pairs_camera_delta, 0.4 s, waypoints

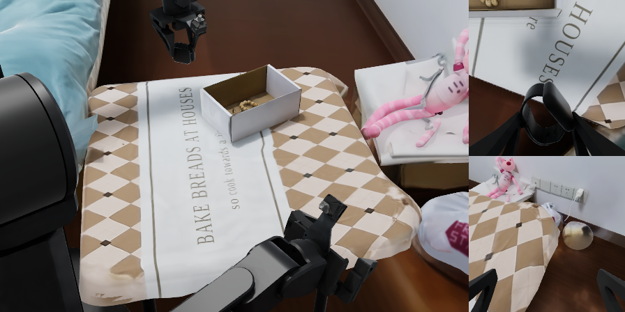R 174 142 905, 72 -8 69, 63 49 -60, 99. L -116 -239 1275, 5 75 66, -84 38 -38, 50. Camera 764, 0 -76 -65

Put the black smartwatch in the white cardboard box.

R: position x=+0 y=+0 z=+0 rotation rx=+0.0 ry=+0.1 rz=+0.0 grip=-1 | L: position x=+101 y=+30 z=-45 rotation rx=+2.6 ry=+2.8 rz=-0.7 grip=-21
